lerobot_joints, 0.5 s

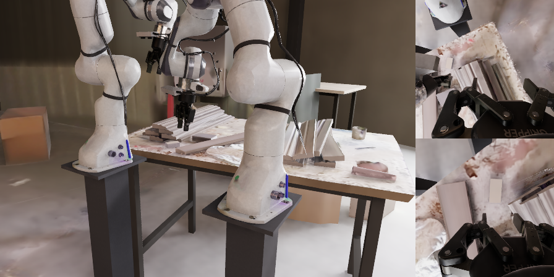R joints 74 26 -19 -115 25 137 64, 311 203 81, -14 6 -99, 45 90 -1, 55. L joints 9 -18 1 -133 9 100 25, 364 411 303, -29 9 -95, 31 95 0, 88. Camera -807 -624 425, 82 51 -27, 53 -85 1
{"right_j1.pos": 74.0, "right_j2.pos": 26.3, "right_j3.pos": -18.7, "right_j4.pos": -115.4, "right_j5.pos": 24.6, "right_j6.pos": 136.8, "right_j7.pos": 63.9, "right_grip.pos": 62, "left_j1.pos": 8.9, "left_j2.pos": -18.2, "left_j3.pos": 1.5, "left_j4.pos": -133.1, "left_j5.pos": 8.8, "left_j6.pos": 99.6, "left_j7.pos": 24.8, "left_grip.pos": 100}

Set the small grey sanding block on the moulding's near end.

{"right_j1.pos": 78.0, "right_j2.pos": 26.6, "right_j3.pos": -17.8, "right_j4.pos": -118.1, "right_j5.pos": 23.0, "right_j6.pos": 141.5, "right_j7.pos": 69.7, "right_grip.pos": 63, "left_j1.pos": 8.8, "left_j2.pos": -18.2, "left_j3.pos": 1.3, "left_j4.pos": -133.1, "left_j5.pos": 8.8, "left_j6.pos": 99.6, "left_j7.pos": 24.8, "left_grip.pos": 100}
